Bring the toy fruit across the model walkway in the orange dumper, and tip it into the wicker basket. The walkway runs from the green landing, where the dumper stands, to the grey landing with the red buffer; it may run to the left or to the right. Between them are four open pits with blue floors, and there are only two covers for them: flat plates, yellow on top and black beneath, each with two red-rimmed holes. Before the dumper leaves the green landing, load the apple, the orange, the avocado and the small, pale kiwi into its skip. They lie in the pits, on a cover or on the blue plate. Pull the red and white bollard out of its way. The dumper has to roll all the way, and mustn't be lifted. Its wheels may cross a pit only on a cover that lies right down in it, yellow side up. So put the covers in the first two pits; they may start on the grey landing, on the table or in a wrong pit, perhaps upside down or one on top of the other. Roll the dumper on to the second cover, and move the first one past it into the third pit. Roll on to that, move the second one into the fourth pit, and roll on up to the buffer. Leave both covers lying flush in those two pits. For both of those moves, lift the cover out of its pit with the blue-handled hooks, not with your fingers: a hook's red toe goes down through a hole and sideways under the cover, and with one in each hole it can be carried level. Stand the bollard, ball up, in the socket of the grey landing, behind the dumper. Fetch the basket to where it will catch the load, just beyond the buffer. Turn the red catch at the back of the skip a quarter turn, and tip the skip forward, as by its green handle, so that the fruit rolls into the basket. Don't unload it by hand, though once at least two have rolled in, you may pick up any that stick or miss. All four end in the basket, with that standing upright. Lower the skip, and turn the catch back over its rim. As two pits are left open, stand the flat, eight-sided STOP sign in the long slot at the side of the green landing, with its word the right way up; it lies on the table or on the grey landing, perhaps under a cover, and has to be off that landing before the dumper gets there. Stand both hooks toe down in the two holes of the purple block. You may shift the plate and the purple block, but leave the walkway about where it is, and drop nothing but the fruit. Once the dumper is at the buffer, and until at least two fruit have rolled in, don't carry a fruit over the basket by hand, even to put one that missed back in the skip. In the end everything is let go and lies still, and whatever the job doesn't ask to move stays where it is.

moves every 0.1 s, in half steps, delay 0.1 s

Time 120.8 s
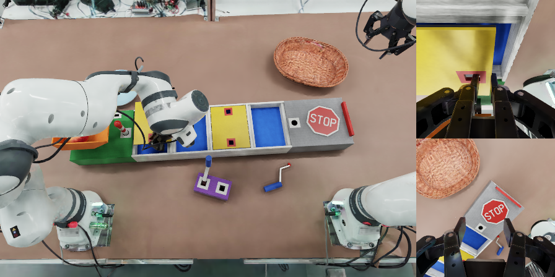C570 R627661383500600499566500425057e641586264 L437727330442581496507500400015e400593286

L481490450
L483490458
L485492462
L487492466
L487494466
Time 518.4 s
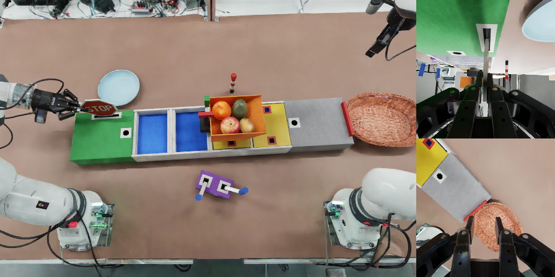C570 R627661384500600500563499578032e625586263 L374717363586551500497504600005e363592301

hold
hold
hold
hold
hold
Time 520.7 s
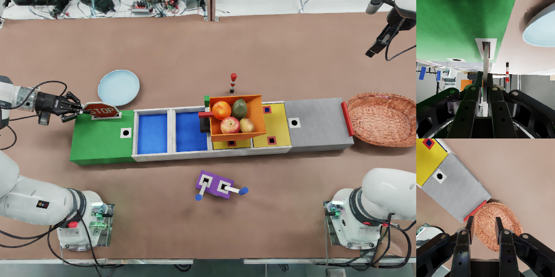C570 R627661384500600501563499578032e625586263 L374722363587550500498503600005e364594307

L500510500
L500516500
L500520500
L500516500
L498510500
L498504500
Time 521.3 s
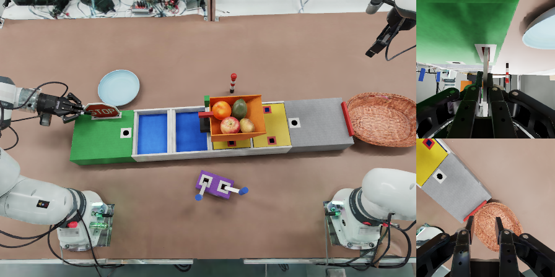C570 R627661384500600501563499578032e625586263 L374724363587550500498503600005e364595309

L498502502
hold
hold
L500502500500498500521
L500502500500498500521
L500502500500498500521
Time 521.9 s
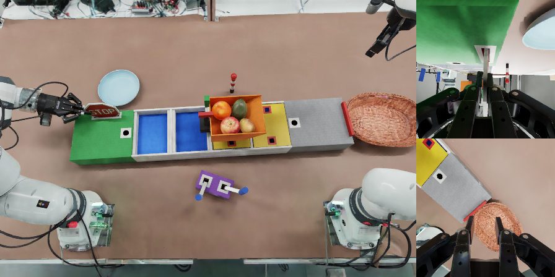C570 R627661384500600501563499578032e625586263 L374724364587549501497503600017e364596309

L500502498500500502509
L500502498
L500502496
L500502496
L500502496
L500502496
L500502496
L500502496
L500502496
L500502496
L500502496
hold
L502502496
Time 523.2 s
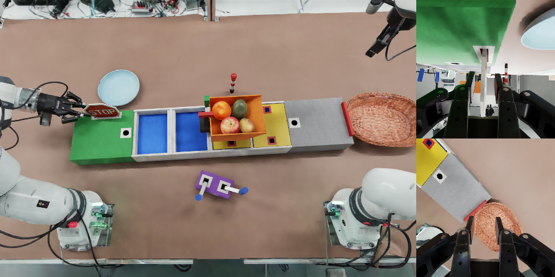C570 R627661384500600500563499578032e625586263 L374724364587550501497503600026e364596309

L502500496
hold
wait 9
L476484499
L454470499
L432454502
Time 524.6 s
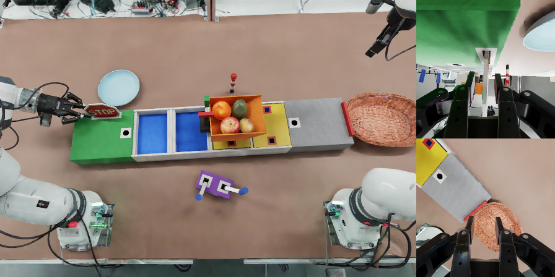C570 R627661384500600500563499578032e625586263 L373725363586551499499504600026e364595308

L418436504
L440408505500496496474
L468384503500496498474
L512362504498496498476
L546344503498494500492
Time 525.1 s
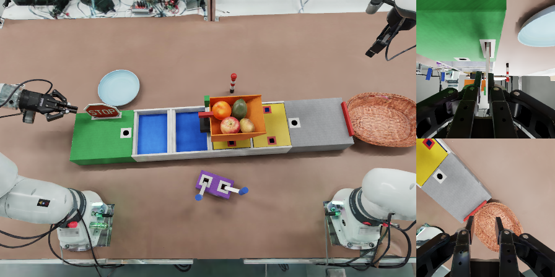C570 R627661384500600500563499578032e625586263 L363713363585553499500502600000e360592299

L574364508498494500500
L588392510500492500500
L594420512500494500500
L570452508
L568474514496496502500
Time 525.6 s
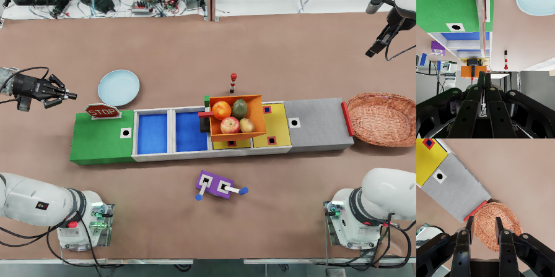C570 R627661384500600500563499578032e625586263 L377694365585553501499500600000e357586277

L569488524494496502500
L583492534494494502500
L569490534494494500500
L575488536496492500500
L577486536496492500500
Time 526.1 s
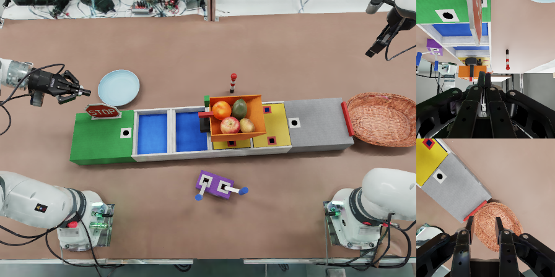C570 R627661384500600500563499578032e625586263 L389694368583556499500500600000e358586274

L589486540496490498500
L571484532496492498500
L575486526496492498500
L580486522496490498500
L594486522496490498500
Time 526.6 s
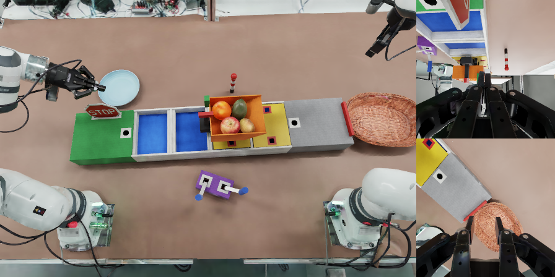C570 R627661384500600500563499578032e625586263 L402694373582558500500500600000e359586275

L576486516496492498500
L580484508496492498500
L582484502496490498500
L594484496496490498500
L576484494494490496500
